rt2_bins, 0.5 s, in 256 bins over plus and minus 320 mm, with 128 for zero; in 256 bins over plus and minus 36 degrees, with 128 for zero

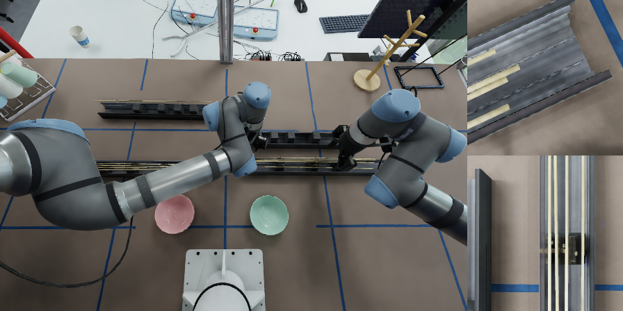R 428 -389 123, 0 0 -100, -100 1 0, 79. L 513 -89 26, -6 3 -100, 42 91 1, 88. Camera 164 -16 808, 37 -2 -93, -1 -100 2

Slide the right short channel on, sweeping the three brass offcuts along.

0 128 124 128 128 128 128 24 129 128 128 128 126 135 1
